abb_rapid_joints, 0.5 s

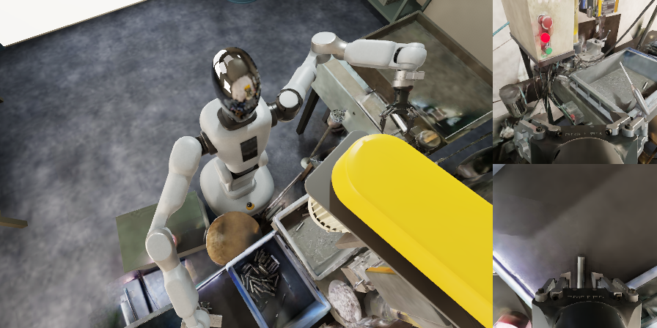R joints 5 49 -67 40 15 -29 -65, 565 -478 -177, -2 -4 -100, 84 -55 1, 34. L joints 161 -36 -143 -89 -53 30 80, 295 582 293, 71 -39 -58, -49 -87 -2, 102. Camera 449 -196 1212, -32 16 -93, 45 89 0
T_ROB_R: MoveAbsJ [5.3,48.9,-67.3,40.4,15.2,-28.8,-65.2], vmax, fine, tool0;
T_ROB_R: g_MoveTo 33.9;
T_ROB_L: MoveAbsJ [161.5,-36.2,-142.7,-89.1,-52.9,30.1,80.4], vmax, fine, tool0;
T_ROB_L: g_MoveTo 101.8;

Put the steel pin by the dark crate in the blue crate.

T_ROB_R: MoveAbsJ [5.1,49.0,-67.3,40.1,15.3,-28.6,-65.1], vmax, fine, tool0;
T_ROB_R: g_MoveTo 0.0;
